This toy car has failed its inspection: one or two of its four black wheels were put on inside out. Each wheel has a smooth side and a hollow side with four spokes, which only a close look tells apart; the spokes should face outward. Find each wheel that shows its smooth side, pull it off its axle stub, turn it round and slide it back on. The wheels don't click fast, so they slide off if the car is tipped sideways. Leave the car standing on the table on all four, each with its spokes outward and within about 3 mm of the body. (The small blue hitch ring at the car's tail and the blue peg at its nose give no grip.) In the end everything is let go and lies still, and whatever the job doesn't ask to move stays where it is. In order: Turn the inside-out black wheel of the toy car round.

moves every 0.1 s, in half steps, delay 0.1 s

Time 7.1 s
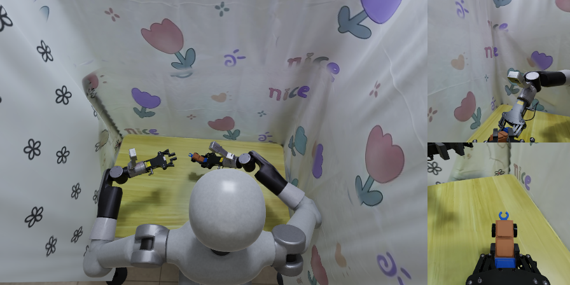C559 R486773382412540527530500595030e601748310 L456744372592499538538501408017e392746267

R480452498507482529490 L500504500
R481450494506482531490
R483446493505482532490
R486446488503482531490 Le490484501
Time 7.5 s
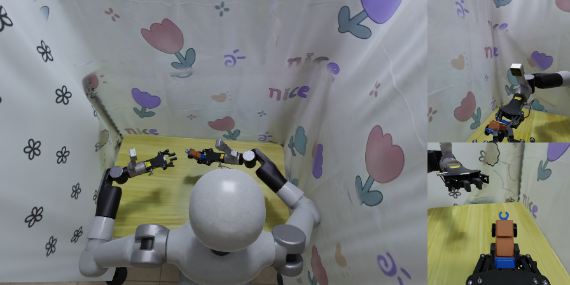C559 R482761381403517516516500599030e599749311 L456745371592500538538500408017e390744268

R488440484503484531490 Le487482502
R491436479503484533490
R494434474503482533490
R496432470501482532490
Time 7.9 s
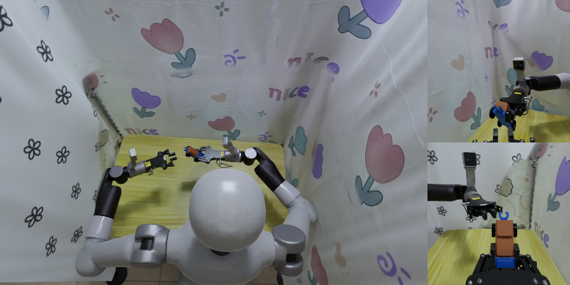C559 R480746376400491502502500600030e595752311 L456745371592500538538501408017e389742268

R500424462498484533490e475524491 L512502499500504500500
R505422457498484533490e478526486 L524500497500510500500e496494520
R510416448497484535490 L556498496500520500500e505504546
R513412443498484533490 L582496496500528500500
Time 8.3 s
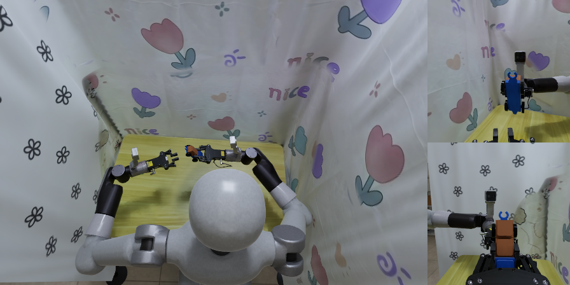C559 R482731368405470492491500600030e592755309 L462746371595501531531500405017e390743273

R518414437497484530490 L595492497501532498500
R522416434496486528490 L597490498503532499500
R517442452497492519490 L596490499503532499500
R512468470498496512490 L594490499504532497500e540508585
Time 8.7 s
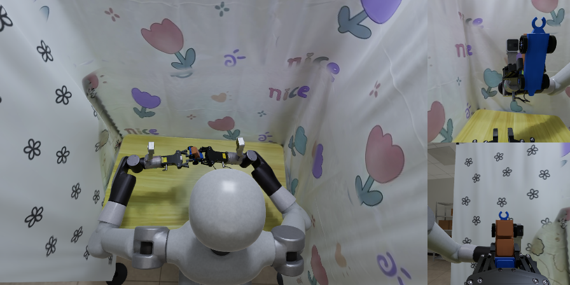C559 R485714356414452484482500598030e592758306 L481746369600501508508499400017e396747286

R505486487499498506490 L569490499502522496500e525496563
R502496496 L544492499500514500500
L521496500502508501500
L508496502
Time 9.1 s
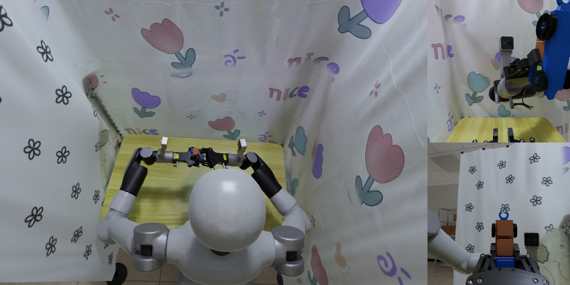C559 R486713355415450484481500598030e592759305 L491745369600500497497500400017e400748296

hold
hold
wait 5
L500500484500496500500
L499500468
